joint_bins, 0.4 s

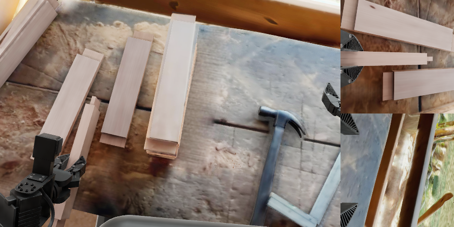R joints 10 -9 -18 -117 8 45 36, 484 -348 158, 80 17 -57, 23 -97 3, 108. L joints 55 45 4 -139 57 39 35, 192 273 71, 47 -3 -88, -6 -100 0, 24. Camera 152 26 922, 23 4 -97, 17 -99 0

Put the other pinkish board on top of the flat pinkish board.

128 128 128 128 128 128 128 255 85 129 129 119 179 164 165 1
